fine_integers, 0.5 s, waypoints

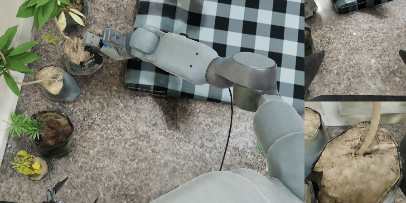R 626 13 99, 48 64 -61, 80 -59 1, 77. L 220 169 181, 43 -73 -53, -86 -51 -1, 101. Camera 115 4 1329, 20 -10 -97, -47 -88 0
62615,1320,9880,-22390,-11366,-11149,7684,22017,16859,18060,20787,-11982,11539,10083

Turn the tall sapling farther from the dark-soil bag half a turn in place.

67199,3663,10514,-24445,-8028,-12400,3715,22019,16845,18060,20778,-11995,11542,10140
